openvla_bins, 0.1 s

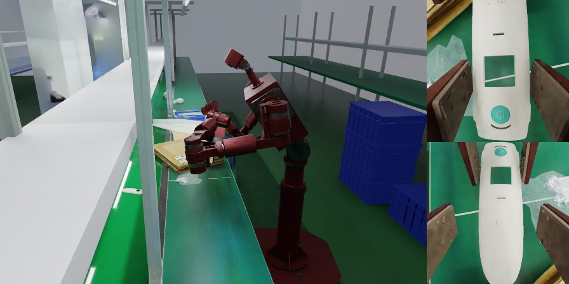R -14 53 1702, -6 93 -37, -100 -3 9, 56. L -22 86 1650, -3 71 70, 99 11 -8, 38. Base. Head 6 60. Camera 762, 0 -94 -34

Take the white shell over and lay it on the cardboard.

128 128 128 128 128 128 193 128 124 126 128 128 128 0 128 128 128 128 128
